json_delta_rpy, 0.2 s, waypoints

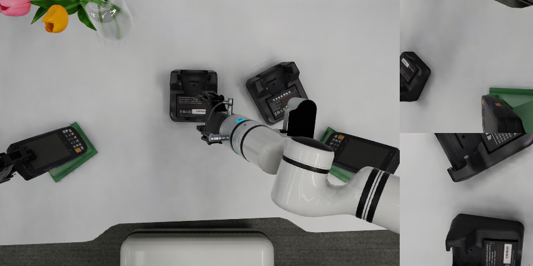R 411 -19 104, 35 35 -87, -93 5 -35, 54. L 329 313 141, 33 -50 -80, -45 67 -60, 32. Camera 296 -4 878, 10 -1 -99, -3 -100 0

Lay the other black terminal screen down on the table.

{"right": {"position": {"x": -5.7, "y": -0.9, "z": 1.9}, "rotation": {"roll": 2.4, "pitch": 3.3, "yaw": -5.6}, "grip": 1.00}, "left": {"position": {"x": -1.1, "y": 2.3, "z": 5.4}, "grip": 0.00}}
